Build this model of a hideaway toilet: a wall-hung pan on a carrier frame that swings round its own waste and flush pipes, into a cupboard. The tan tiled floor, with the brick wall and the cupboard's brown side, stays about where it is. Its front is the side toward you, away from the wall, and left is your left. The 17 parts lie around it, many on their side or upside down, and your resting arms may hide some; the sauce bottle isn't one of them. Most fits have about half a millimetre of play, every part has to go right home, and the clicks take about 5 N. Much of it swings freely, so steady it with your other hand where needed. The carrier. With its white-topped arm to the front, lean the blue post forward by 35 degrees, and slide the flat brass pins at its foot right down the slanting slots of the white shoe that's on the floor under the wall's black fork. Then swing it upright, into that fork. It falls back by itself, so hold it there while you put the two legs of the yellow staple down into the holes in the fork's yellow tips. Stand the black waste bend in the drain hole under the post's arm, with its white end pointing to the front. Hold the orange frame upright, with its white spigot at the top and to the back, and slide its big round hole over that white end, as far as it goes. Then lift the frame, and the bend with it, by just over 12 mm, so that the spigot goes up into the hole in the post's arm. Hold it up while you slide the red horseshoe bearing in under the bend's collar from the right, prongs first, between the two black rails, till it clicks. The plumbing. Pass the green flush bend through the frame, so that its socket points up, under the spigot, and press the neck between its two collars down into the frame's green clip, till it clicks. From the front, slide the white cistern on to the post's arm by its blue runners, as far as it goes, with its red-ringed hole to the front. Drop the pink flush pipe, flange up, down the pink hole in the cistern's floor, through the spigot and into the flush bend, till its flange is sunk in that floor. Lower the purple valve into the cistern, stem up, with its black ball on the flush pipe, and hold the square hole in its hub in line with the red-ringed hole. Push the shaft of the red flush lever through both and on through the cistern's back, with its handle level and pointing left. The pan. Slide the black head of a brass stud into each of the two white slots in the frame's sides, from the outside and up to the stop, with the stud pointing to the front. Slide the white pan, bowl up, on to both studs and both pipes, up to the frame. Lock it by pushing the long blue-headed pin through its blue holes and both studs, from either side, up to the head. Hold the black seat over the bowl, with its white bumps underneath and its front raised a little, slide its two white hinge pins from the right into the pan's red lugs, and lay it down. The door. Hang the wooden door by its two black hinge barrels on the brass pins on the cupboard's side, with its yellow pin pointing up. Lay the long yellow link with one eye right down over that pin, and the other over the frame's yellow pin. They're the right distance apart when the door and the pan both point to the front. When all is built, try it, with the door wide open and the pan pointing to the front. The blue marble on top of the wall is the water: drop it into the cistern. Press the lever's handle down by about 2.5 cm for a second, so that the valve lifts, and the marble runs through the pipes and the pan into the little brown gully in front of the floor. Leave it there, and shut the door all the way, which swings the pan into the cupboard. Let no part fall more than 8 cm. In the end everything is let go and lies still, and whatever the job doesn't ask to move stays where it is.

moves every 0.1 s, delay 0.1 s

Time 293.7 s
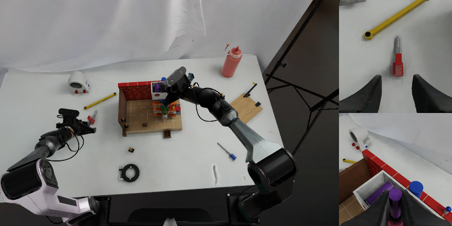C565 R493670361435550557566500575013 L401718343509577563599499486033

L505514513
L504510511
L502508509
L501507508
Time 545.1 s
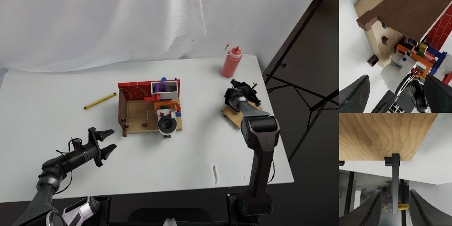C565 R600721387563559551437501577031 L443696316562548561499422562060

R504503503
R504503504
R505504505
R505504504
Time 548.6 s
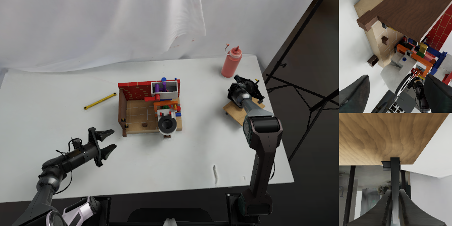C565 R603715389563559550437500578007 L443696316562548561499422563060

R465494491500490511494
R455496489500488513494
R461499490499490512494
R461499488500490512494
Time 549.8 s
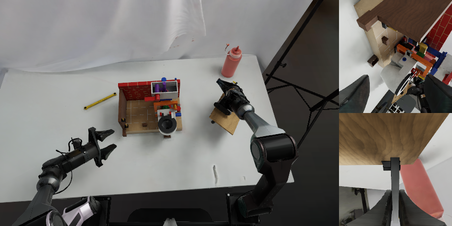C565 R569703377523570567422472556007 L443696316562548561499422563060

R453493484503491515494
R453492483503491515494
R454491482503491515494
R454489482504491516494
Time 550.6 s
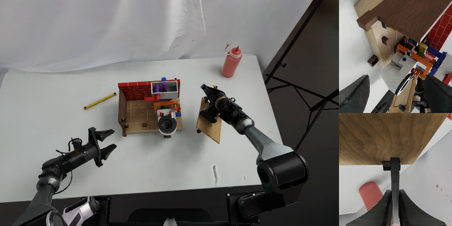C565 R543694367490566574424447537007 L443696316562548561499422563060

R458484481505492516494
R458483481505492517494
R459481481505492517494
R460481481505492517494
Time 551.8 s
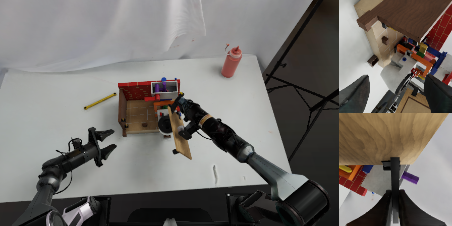C565 R504668343441531575458410504007 L443696316562548561499422563060

R467486489502496520494
R466497493500498518494
R463505496499499518494
R462507497498500518494
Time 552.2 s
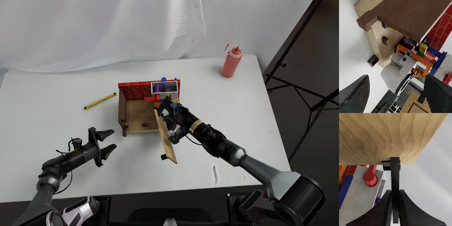C565 R492664338432517571476403499007 L443696316562548561499422563060

R463510499499503518494
R463512502500505517494
R467513504500507515494
R471518505500508512494
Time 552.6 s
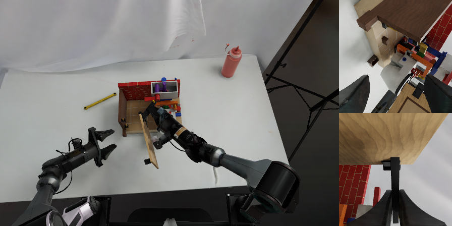C565 R478670336431509571490401502007 L443696316562548561499422563060

R474522505501509510494
R481519505501508508494
R485518506501508506494
R488515506501507505494
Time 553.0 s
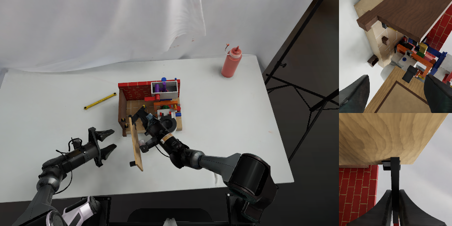C565 R469678336435505576496400503007 L443696316562548561499422563060

R490514506502507504494
R492512505502506504494
R496507504501505504494
R497505505501504504494
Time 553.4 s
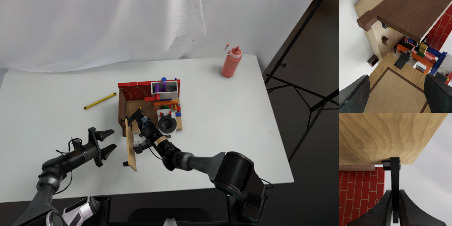C565 R465683337438504579497400502007 L443696316562548561499422563060

R497504506501503504494
R497504506502503504494
R497505506501503503494
R497504506501503503494
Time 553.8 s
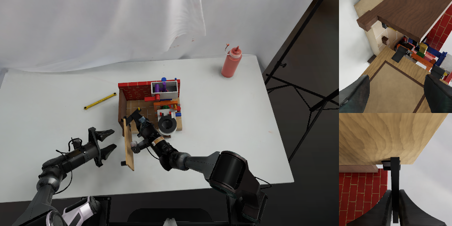C565 R463685338439504579497400502007 L443696316562548561499422563060

R497504506501503503494
R498504504501503503494
R500502503501502503494
R502500503501502504494
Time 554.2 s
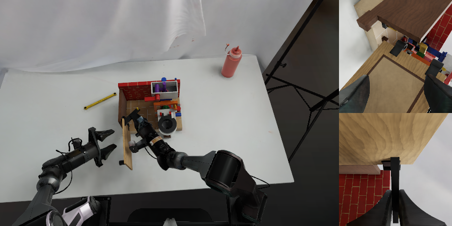C565 R461687339440504580497400502007 L443696316562548561499422563060

R502498503501502504494
R502498503501502504494
R502498502501502504494
R502499502501502503494
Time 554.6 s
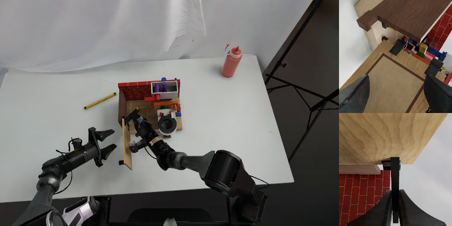C565 R461687339440503580497400502007 L443696316562548561499422563060

R502500501
hold
hold
hold
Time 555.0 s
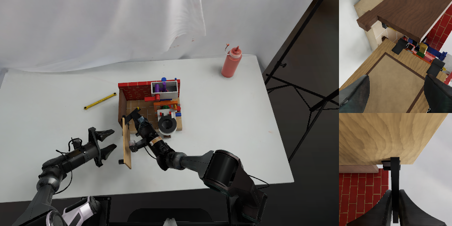C565 R462687339441501581500400501007 L443696316562548561499422563060

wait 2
R497501502
R495502504
R495501504
R495502505501501499494
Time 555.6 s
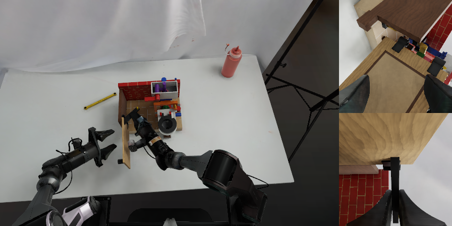C565 R461687340442501581500400501007 L443696316562548561499422563060

R494503505
R495504505
R497504504
R499505504
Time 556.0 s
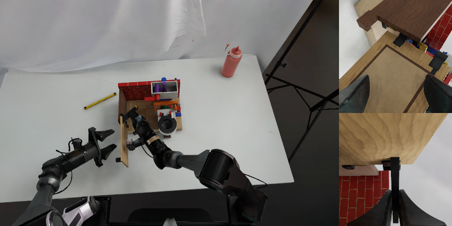C565 R459688341442500582501400500007 L443696316562548561499422563060

R500504503
R499502502
hold
hold
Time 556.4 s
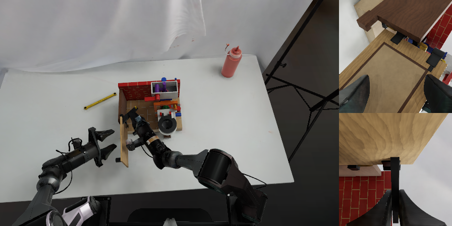C565 R459689341442500582500400501007 L443696316562548561499422563060

hold
hold
R500501500
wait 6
R500501501
hold
hold
hold
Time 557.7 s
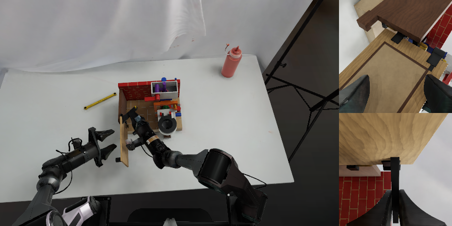C565 R459689342442500582500400500007 L443696316562548561499422563060

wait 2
R500501500
R500503500
R500505500
R500505500
R501504500
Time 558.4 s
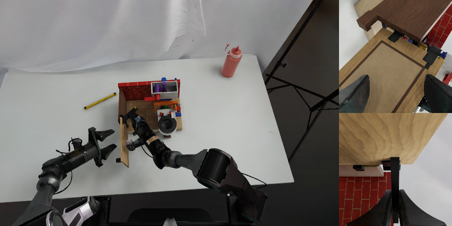C565 R459691342442501581498400501007 L443696316562548561499422563060

R501504500
R501504500
R501504500
R501502500
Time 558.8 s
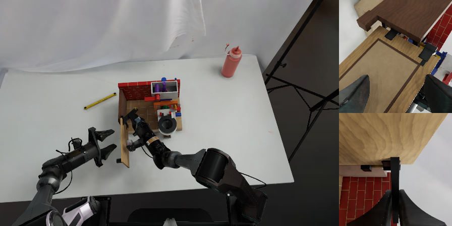C565 R458692342442501581498400501007 L443696316562548561499422563060

R501502500
R501502500
hold
R501502500
R501502500
hold
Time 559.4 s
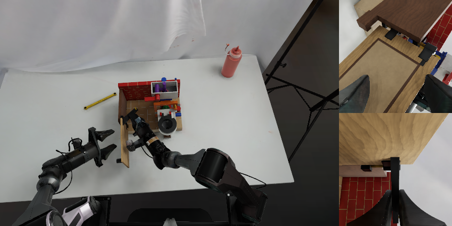C565 R459692342442501581499400500007 L443696316562548561499422563060

hold
hold
hold
R501504500
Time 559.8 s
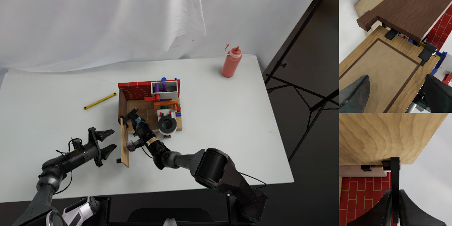C565 R459692342442500581499400500007 L443696316562548561499422563060

R501506500
R501508500
R501509500
R500508500
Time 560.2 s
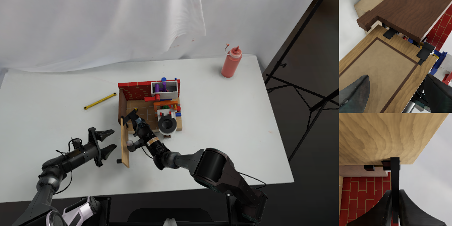C565 R459694341442500581500400500007 L443696316562548561499422563060

R500504500
R501502500
hold
hold
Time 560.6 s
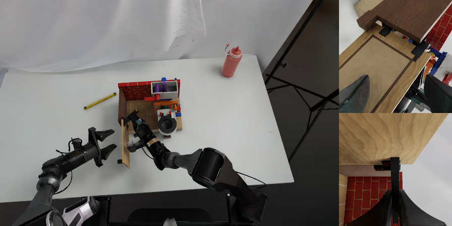C565 R459696342442500581499400500007 L443696316562548561499422563060

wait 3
R501501500500500500515
R501501500500500500515
R500501500500500499511
hold
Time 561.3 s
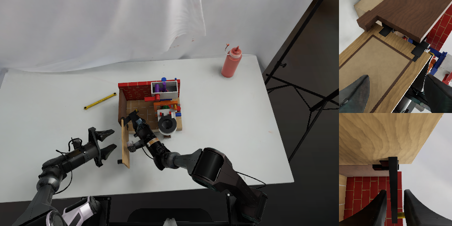C565 R459695342442500582500400500020 L443696316562548561499422563060

hold
hold
hold
hold
hold
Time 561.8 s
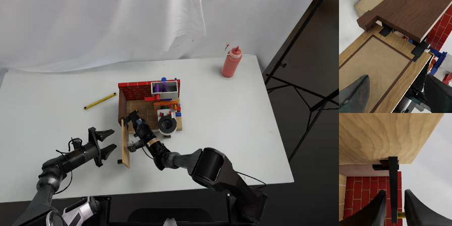C565 R459695342442500582500400500021 L443696316562548561499422563060

R504501492
R507501486
R509500483
R506494486
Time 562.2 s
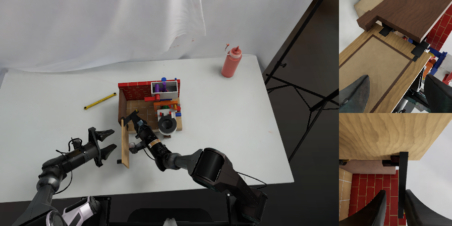C565 R461697340442502582497400500021 L443696316562548561499422563060

R505494488
R505495489500500503500
R506494489500500503500
R506493489500500504500
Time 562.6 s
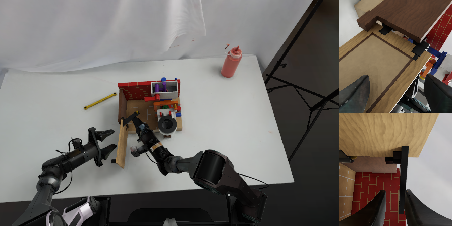C565 R462698337442502581496400500021 L443696316562548561499422563060

R506492490500500504500
R505492490500500504500
R505492492500500503500
R503492494501501503500
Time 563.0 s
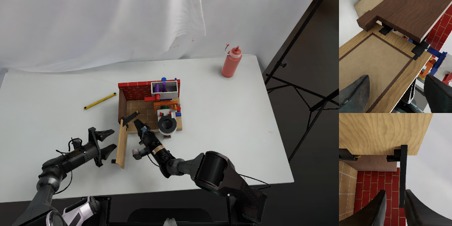C565 R464698334441503581497400501021 L443696316562548561499422563060

R502492496501501503500
R501492497501501503500
R501493497501500503500
R501493497
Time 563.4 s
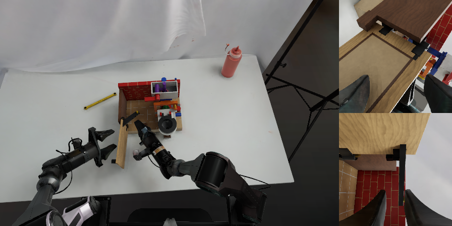C565 R465698334442502581497400501021 L443696316562548561499422563060

R501493497
R500494498
R500496498
R500498499
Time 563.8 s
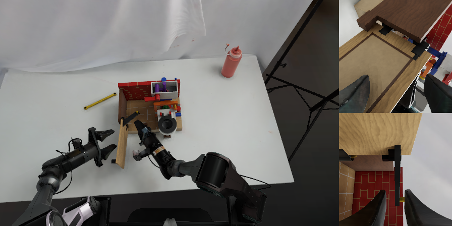C565 R465696333442501581498400500021 L443696316562548561499422563060

hold
hold
hold
R503491501498496505519 L495498509496500499500
R506483501495491509519 L490495518493499497500
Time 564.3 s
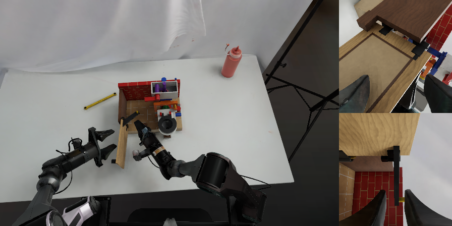C565 R465696333441501581500400501026 L442696316563549561499422563060

R507479500492488512509 L484493529488499495500
R508480499491487511500 L480493534486498495500
R505489498492489507500 L484495527488499496500
R506493496491489506500 L483498526488498496472
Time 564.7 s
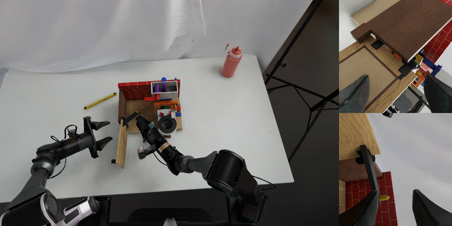C565 R467688333433497574514401508039 L437695325563553556494431572060

R507494495490489505500 L481500528486498496472
R508495495490490504500 L482500527487498497485
R512497496489490504500 L479503528486496497500
R516498496488490505500 L477505529485496498500
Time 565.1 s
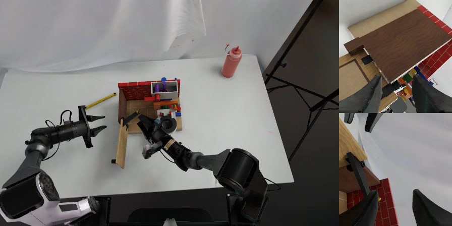C565 R470683331426497567521404519039 L430695335564559549490443581033

R515500497489491504500 L479505526486496498500
R520503500488493504500 L478508525486495499500
R526506503486494503500 L476510526486494499500
R526507505487495503500 L478510523487494500500
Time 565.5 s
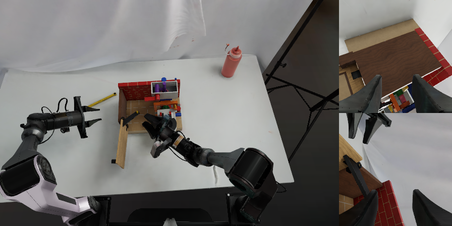C565 R477681331420499560527410534039 L422699345562566542483459589033

R528509505486495503500 L476511523487493500500
R530511505485496503500 L475514524486493501500
R527511504486497502500 L477513521487493501500
R528510504485498503500 L475514521487492502500
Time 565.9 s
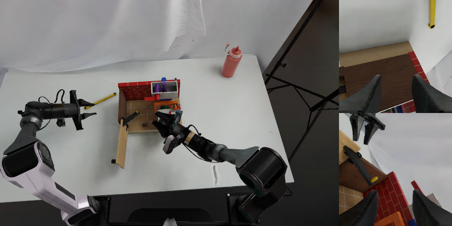C565 R486682332418502557530417547039 L415704352559571537477471593033

R530511504485498503500 L474516521487491502500
R527511504486498503500 L476514519489492502500
R527510504486498503500 L475517518488490502500
R528508505485499504500 L474518518488490503500
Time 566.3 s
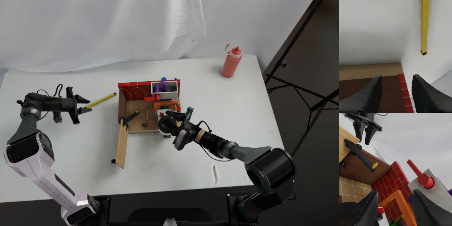C565 R496684334416507555534429561039 L406711360554578531468485593033

R527507505487499504500 L476516516489490503500
R525507504487500504500 L478515514491491503500
R523507503488500503500 L481512512492492503500
R521507503489500503500 L483510510493493503500
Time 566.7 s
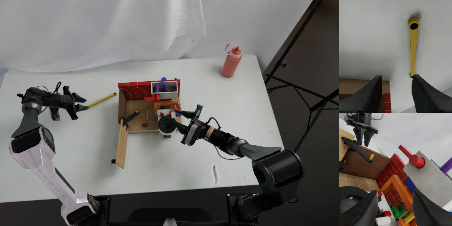C565 R503685335416509554538440570039 L399717364549583528459494591033

R518507503491500502500 L485508508494494502500
R512506502494500500500 L490504505496496502500
R511506501495500500500 L493503504497497502500
R511506501495500500500 L495503504498497501500
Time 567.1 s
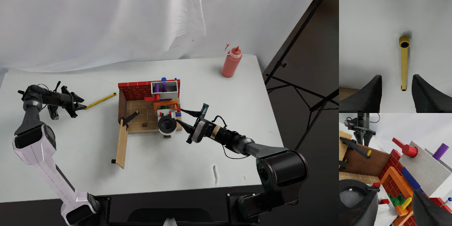C565 R508685336416510553540448575039 L395721367546585525454498589033

R512507501495500500500 L496504505499497501500
R511507501495500500500 L496504505499497501500
R511507501495501500500 L495504506499498502500
R511507501494501500500 L495504507499497502500
